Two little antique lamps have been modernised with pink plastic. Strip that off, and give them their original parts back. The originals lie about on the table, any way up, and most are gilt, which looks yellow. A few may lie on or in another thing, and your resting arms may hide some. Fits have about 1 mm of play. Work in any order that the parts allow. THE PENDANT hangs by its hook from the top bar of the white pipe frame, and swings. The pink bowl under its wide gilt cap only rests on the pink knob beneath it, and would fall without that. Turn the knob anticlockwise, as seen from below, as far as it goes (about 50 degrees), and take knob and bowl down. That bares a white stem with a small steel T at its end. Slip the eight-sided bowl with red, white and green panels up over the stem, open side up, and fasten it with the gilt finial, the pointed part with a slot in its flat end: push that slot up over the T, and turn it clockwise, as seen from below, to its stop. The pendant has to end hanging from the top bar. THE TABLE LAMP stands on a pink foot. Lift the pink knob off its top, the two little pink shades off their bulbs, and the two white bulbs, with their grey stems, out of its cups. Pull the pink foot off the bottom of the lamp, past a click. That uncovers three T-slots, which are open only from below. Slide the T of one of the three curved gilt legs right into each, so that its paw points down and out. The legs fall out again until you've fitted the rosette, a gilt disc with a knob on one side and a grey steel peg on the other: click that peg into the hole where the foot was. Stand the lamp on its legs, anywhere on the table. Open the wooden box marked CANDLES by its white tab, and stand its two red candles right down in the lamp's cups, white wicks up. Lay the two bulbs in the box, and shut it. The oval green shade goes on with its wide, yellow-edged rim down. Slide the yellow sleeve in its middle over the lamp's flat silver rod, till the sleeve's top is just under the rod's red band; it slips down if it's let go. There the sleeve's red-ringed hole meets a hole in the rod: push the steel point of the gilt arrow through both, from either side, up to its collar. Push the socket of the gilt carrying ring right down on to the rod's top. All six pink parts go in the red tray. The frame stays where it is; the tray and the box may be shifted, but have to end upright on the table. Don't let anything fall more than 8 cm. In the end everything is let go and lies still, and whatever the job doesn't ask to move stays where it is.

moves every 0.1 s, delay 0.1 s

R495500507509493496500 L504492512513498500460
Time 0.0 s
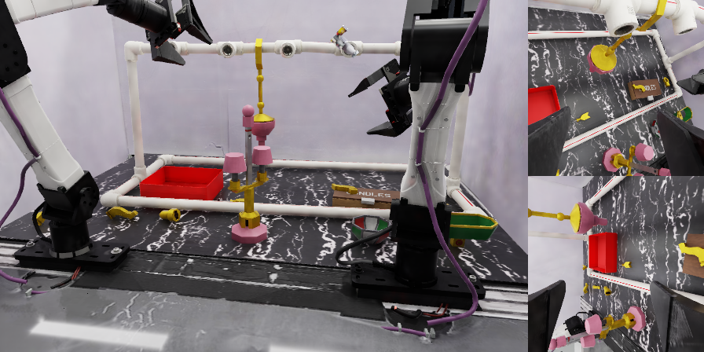C518 R555534481452536580552585492092 L460500492564533570574448457092

R489500514518487492500 L507484524526496499460
R482509521525480489500 L516499526534497501460
R475515524529476487500 L525507522538499501486
R469519528533472485500 L530517516539501501490
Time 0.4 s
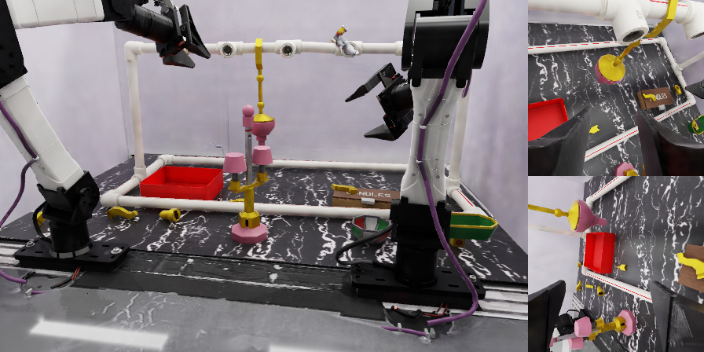C518 R553538484447532579555583504092 L463507497562526574576457452046

R466519530536471484500 L532518515540501499500
R463518532538471484500 L529518517539500498500
R460518532539472485500 L528519519538500497500
R460510531542475485500 L526525520535499498500
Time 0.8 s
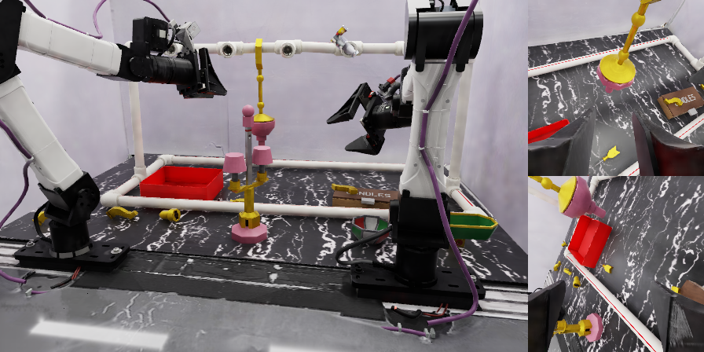C518 R544549492432523570558575532092 L472524499564513576576473441041

R461500532544477486500 L525531518532499499500
R461488533547479486500 L525536517528499500500
R459480534549481487500 L526537517524499501500
R456478532548483490500 L524530518521499500500
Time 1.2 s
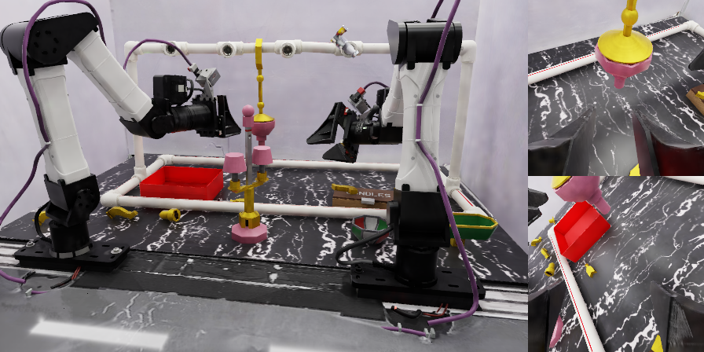C518 R531559500418512556553552567092 L481551504565505576576491436041

R454481529544484492500 L523524517519499499500
R459478526540487494500 L519513514516499498500
R465474524537489495500 L519506513513499497500
R474471519531492497500 L515487511512500495500
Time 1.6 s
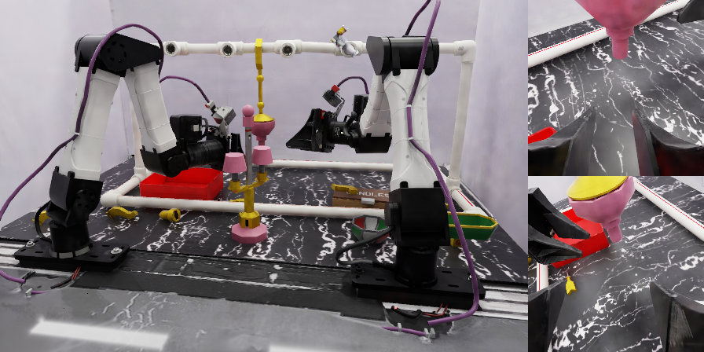C518 R517559507411501545544523587092 L486571508565506576576502435041

R479473516525494498500 L512477510511500494500
R487481511517496499500 L508474507510500494500
R492487507512498499500 L507476506508500495500
R496490505508498500500 L506480505507500496500
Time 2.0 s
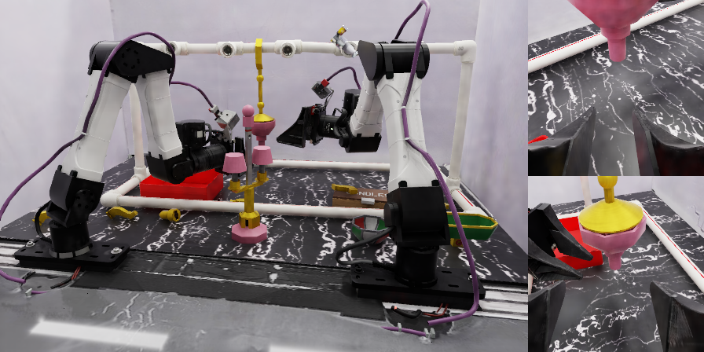C518 R512554511408495539538506592092 L488572509565502576576504435041

R497491504507499500500 L506483505506500496500
R497492504506499500500 L506485504505500497500
R497492504505499500500 L504491502503500498500
R497493504504499500500 L502498500
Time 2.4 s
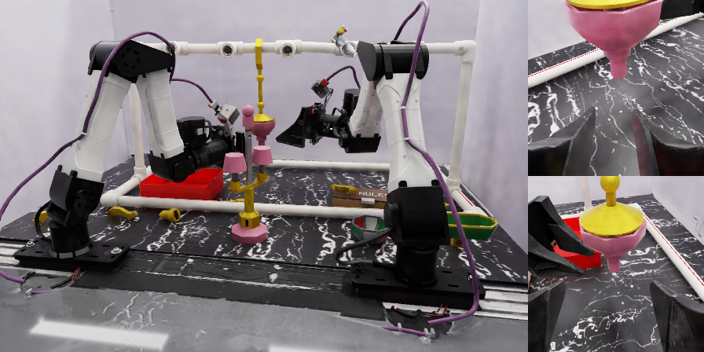C518 R511553511408493538538502593092 L489567511565495576576505436041

R497495502503499500500 L500502499
R498498501 L500503499
L500503499
L500503499
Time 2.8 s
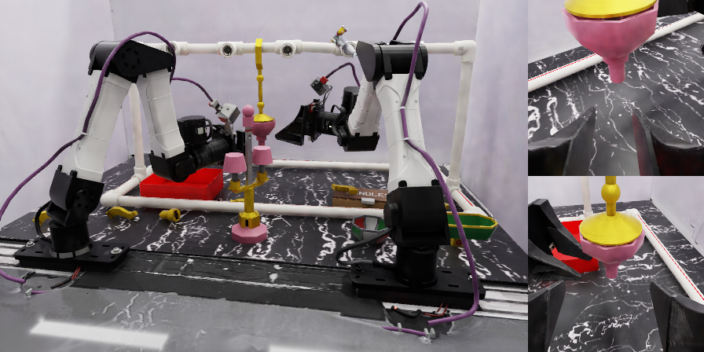C518 R511551512407492537537499593092 L489566511565494576576505436041

L500503499
L499503500
L499503500
L499502500
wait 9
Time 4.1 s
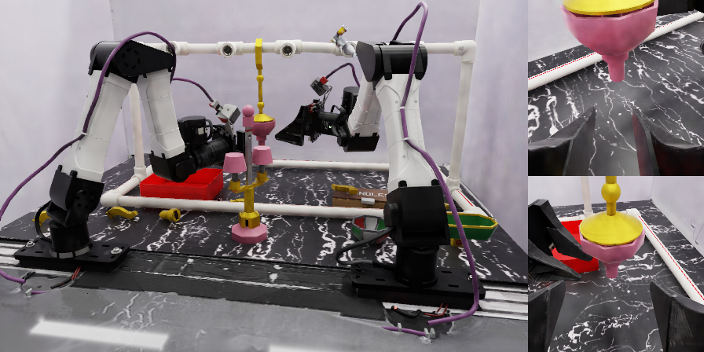C518 R510552512407492536537499593092 L490566510565495576576505436041

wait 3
L506499506500499498500
L512498513500499497500
L512498513500499497500
L514497516499499496500
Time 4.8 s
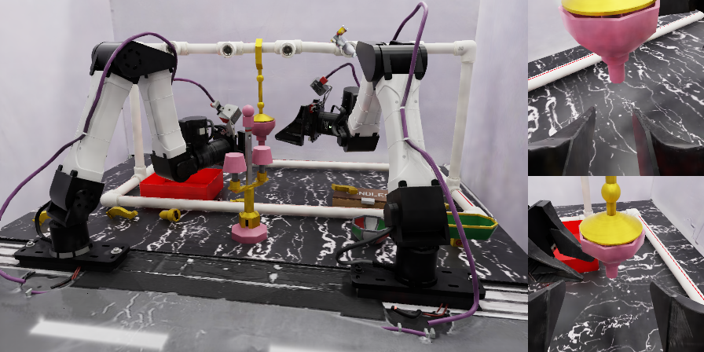C518 R510552512407492536537499593092 L490567511564495576576505436041

L512498514499499496500
L513498515499499495500
L511499512498499496500
L509500510498499496500
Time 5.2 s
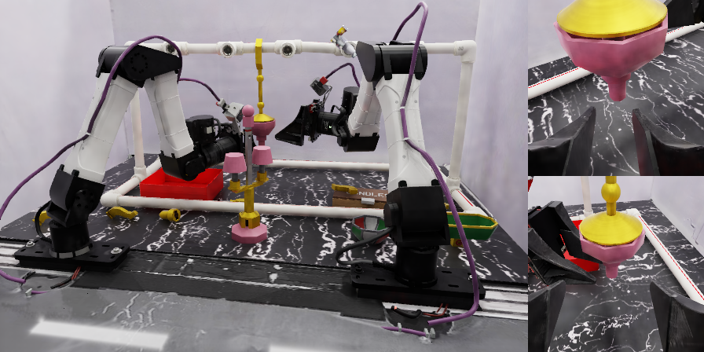C518 R510552512407492536537499593092 L494566516564492577577504436041

L508499509498499496500
L509498509499499496500
L509499509499498497500
L509499509499499497500
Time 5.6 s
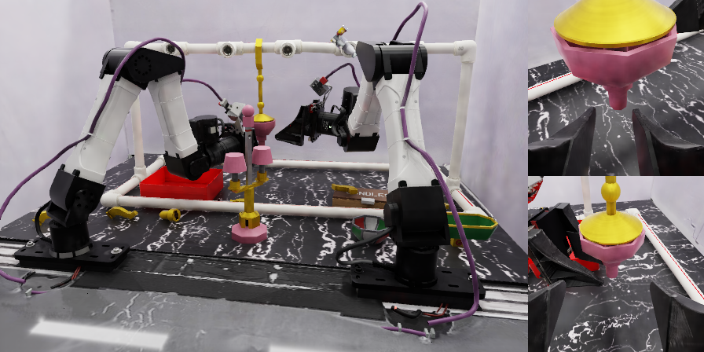C518 R510552512407492536537499593092 L496566518563492577577502437041

L509499508499499497500
L508499505499500497500
L506500503
L505500501
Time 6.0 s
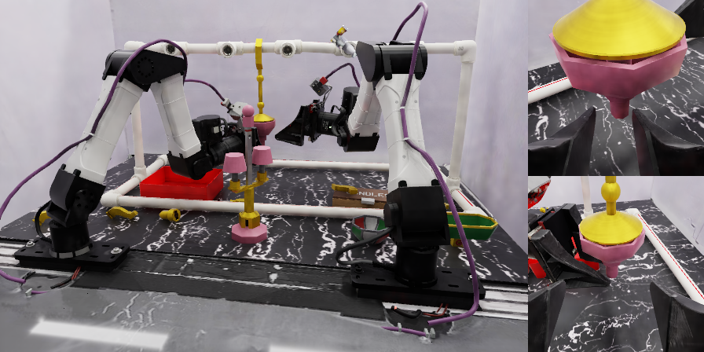C518 R510552512407492536537499593092 L497566520562491578578501437041

L505499501
L505499501
L504499501
L503499500
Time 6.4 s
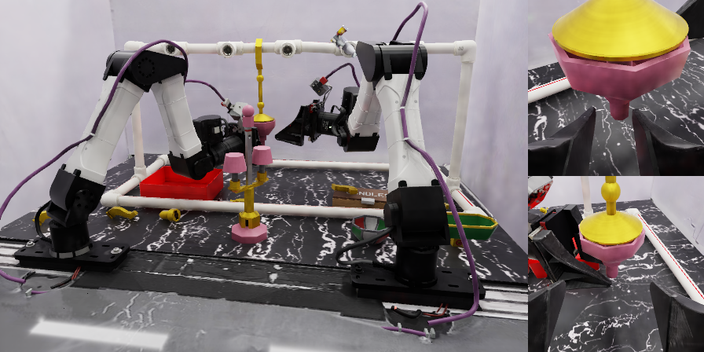C518 R510552512407492536537499593092 L497566521562491578578500438041

hold
hold
hold
L500500500500500500467
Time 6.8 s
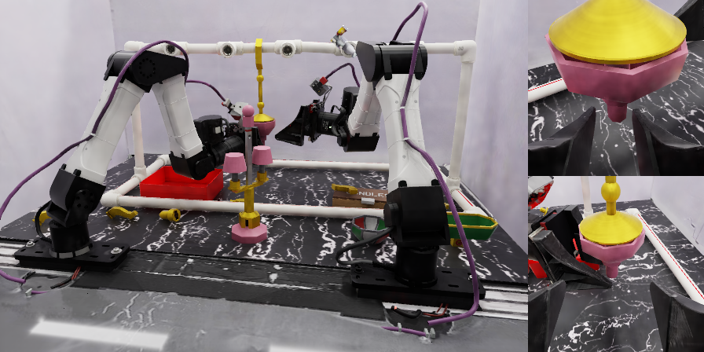C518 R510552512407492536537499593092 L498566521562491578578499437041

L500500500500500500467
L500500500500500500476
L500500500500500500490
L500500500500500500490
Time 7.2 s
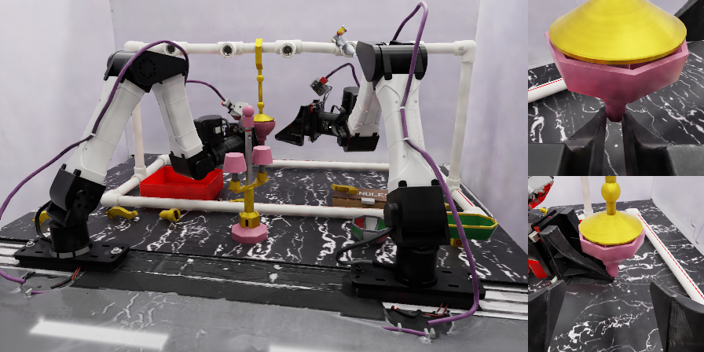C518 R510552512407492536537499593092 L498566521562491578578498437018

L500500500500500500490
L500501500
L500502500
L500502500
L500502500
L500502499
L500502499
L500502499
L500502499
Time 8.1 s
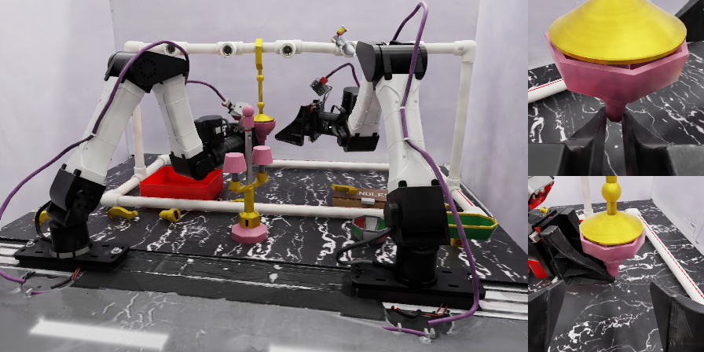C518 R510552512407492536537499593092 L498566521562490578578498438018

L500502499
L500502499
L500502499
L500502499
hold
L500502499
L500502500
L500502500
hold
hold
L499502500
hold
L499502500
hold
L499502500
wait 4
L504503494500511501490
L510504489500522501490
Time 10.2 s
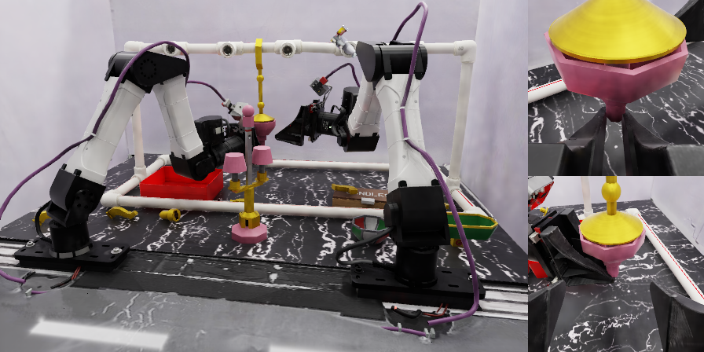C518 R510552512407492536537499593092 L498566521562490578578498437018

L509505488500529501490
L505506489499531502490
L505506490499531502490
L506506489498532503490
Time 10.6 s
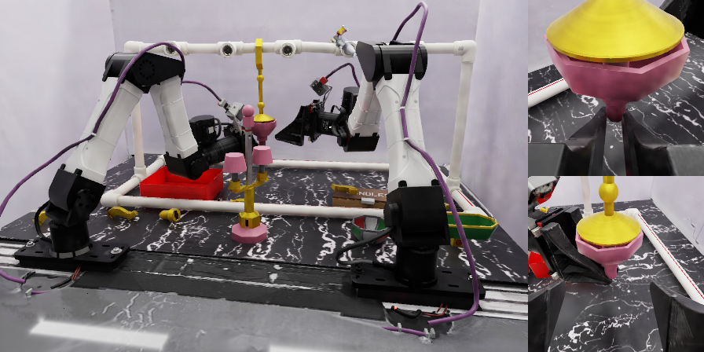C518 R510552512407492536537499593092 L499565520574489566566498425018

L507507489498532503490
L505507488498532503490
L504507488497532503490
L502507488497532503490
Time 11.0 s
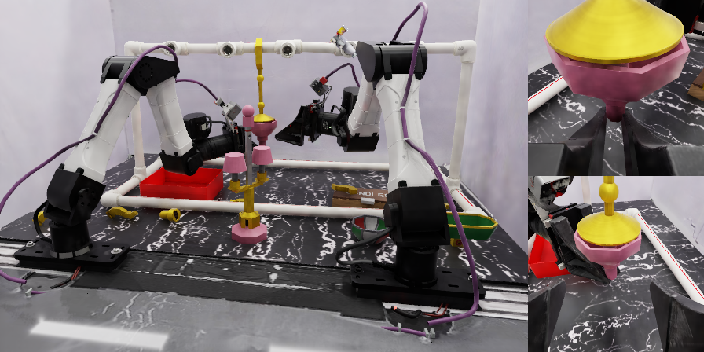C518 R510552512407492536537499593092 L500565519590489542543500409018

L501507488496532503490
L500506488496532503490
R500501501500501500500 L499506490497530503490
R501502503499502500500 L498505493497528503490
